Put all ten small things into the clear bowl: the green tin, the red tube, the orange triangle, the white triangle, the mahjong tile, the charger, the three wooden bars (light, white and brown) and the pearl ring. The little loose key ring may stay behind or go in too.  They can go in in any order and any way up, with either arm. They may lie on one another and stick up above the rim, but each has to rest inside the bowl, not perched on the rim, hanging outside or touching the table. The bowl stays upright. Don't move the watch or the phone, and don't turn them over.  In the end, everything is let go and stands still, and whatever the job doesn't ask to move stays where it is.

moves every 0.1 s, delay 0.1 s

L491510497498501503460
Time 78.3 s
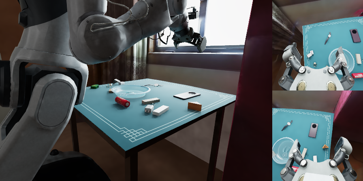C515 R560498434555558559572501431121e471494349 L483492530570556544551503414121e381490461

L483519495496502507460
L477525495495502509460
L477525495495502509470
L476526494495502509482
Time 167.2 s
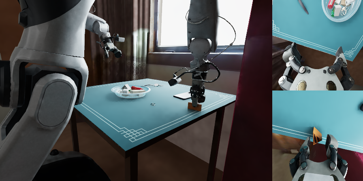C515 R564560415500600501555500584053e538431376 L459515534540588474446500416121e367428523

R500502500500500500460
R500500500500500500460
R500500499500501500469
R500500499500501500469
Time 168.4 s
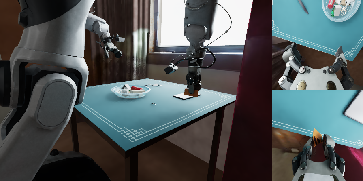C515 R559546418500600501554500584031e539422372 L459515534540588474446500416121e367428523

R501499498
R501499498
R501499498
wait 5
R489498508500501500490
R479496517
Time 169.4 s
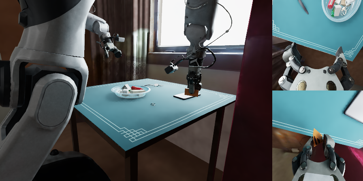C515 R559546418500600500555500583031e539421371 L459515534540588474446500416121e367428523

R471495526
R471495527
R470496526500500500490
R470496526
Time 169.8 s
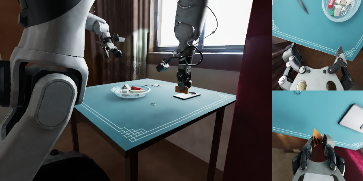C515 R549544426500600500556500583031e539421375 L459515534540588474446500416121e367428523

R469497526e497505513
R468498525e497508512
R467500525
R467500525501500501490
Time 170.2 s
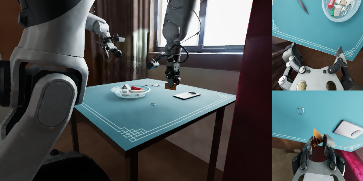C515 R538542435501600500557500582031e537422381 L459515534540588474446500416121e367428523

R468500525
R468501525
R468501525
R469501525500500500490
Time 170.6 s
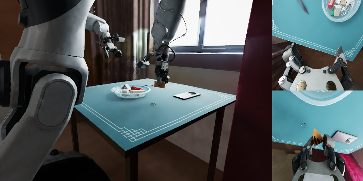C515 R527542444500600500557500582031e535424389 L459515534540588474446500416121e367428523

R469501525e491513517
R468501525e491515516
R466501524501501501490
R467501525
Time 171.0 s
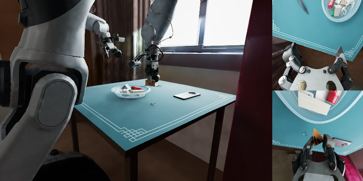C515 R516542454501600500558500581031e531428396 L459515534540588474446500416121e367428523

R468501525
R468501525
R468501524
R468502524500501501490e483516518
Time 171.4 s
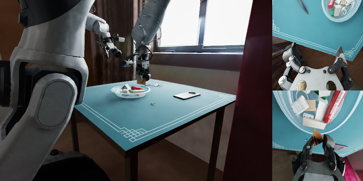C515 R504542463501600500558500581031e525431404 L459515534540588474446500416121e367428523

R468506524e481520518
R467510524
R475517517
R484521511
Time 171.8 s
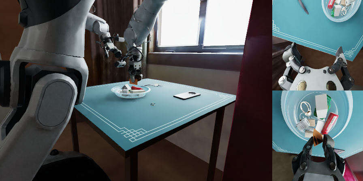C515 R494545472500600500559500581031e519437411 L459515534540588474446500416121e367428523

R492519504
R495515501
R497509500500500500514
R497504500500500500512
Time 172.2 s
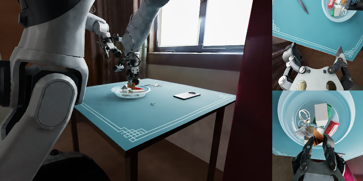C515 R492551473500600500559500581031e514442413 L459515534540588474446500416121e367428523

R497501501501500500511
R498501501
R498501500
hold
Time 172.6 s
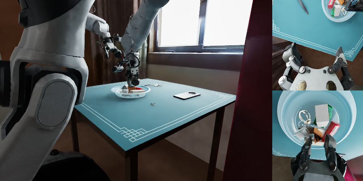C515 R491552473501600500559499581042e514442413 L459515534540588474446500416121e367428523

hold
R499490500
R499480500
R501473502e510490494
R502472502e510490493
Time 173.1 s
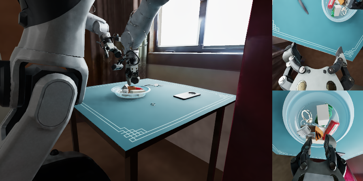C515 R491547473500600500559500581042e516440413 L459515534540588474446500416121e367428523

R500472502
R500472502
R501482502
R501493502
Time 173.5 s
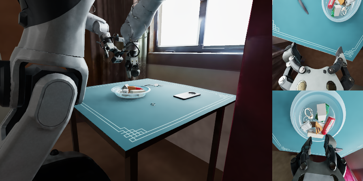C515 R491538473500600500559500581042e519436411 L459515534540588474446500416121e367428523

hold
hold
hold
R507491494501500502540
R514484488503500505540
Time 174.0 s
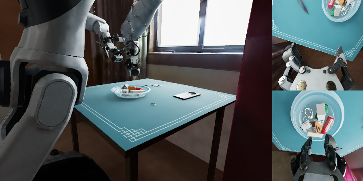C515 R491536473500600501559500581048e521434409 L459515534540588474446500416121e367428523

R521479485504501506540
R522478484504501505540
R521478484504500505535
R520478483505500506521
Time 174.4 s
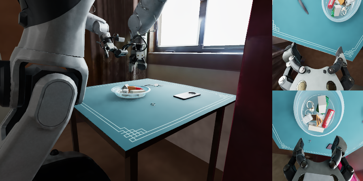C515 R497529467492600505559500581106e529429399 L459515534540588474446500416121e367428523

R521478483505501506507e520494460
R521478483504501506500e517495460
R520479484504501506500
R520479484505501505500
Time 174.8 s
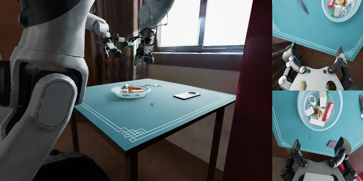C515 R505521460484598511559501581120e536426384 L459515534540588474446500416121e367428523

R520478484505501505500
R520478483505500506500
R521478484505500506500
R521478484504501505500
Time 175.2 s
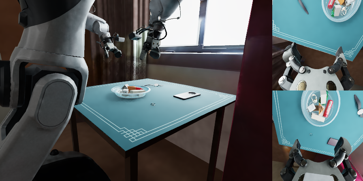C515 R512512453476595517558500581120e539423370 L459515534540588474446500416121e367428523

R521478484504501505500
R520478484505501506500
R514487491503501503500
R506495497
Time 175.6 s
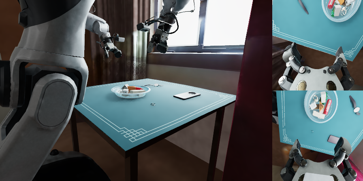C515 R519505447469592522559500581120e540421359 L459515534540588474446500416121e367428523

hold
hold
hold
hold
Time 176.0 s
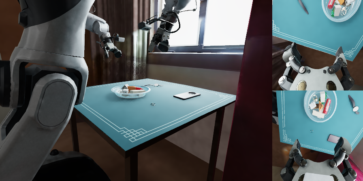C515 R519504447469592523559500581120e540421357 L459515534540588474446500416121e367428523

hold
hold
hold
hold
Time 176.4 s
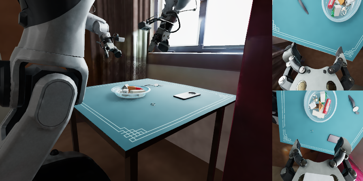C515 R519504447469592523559500581120e540421357 L459515534540588474446500416121e367428523

hold
hold
hold
hold
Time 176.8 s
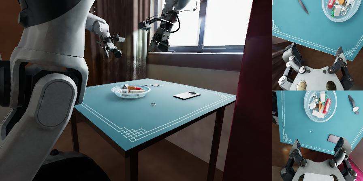C515 R519504447469592523559500581120e540421357 L459515534540588474446500416121e367428523

done
